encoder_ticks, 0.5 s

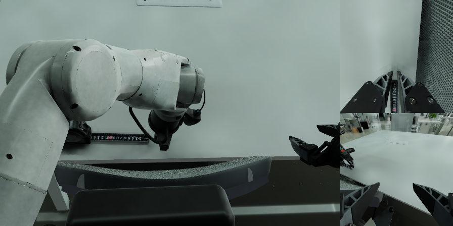R joints -109 -69 137 -114 -7 39 74, 352 -396 143, 73 33 -60, 39 -92 -2, 80. L joints 169 108 -119 -63 -88 37 -33, 418 -50 20, 1 9 -100, -100 5 0, 10. Camera -7 12 856, 51 -10 -85, -6 -99 8
813,1263,3608,754,1967,2489,2885,80,3975,3280,694,1333,1048,2468,1668,10

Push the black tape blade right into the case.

813,1263,3608,754,1967,2489,2885,80,3993,3282,699,1345,1052,2465,1671,9
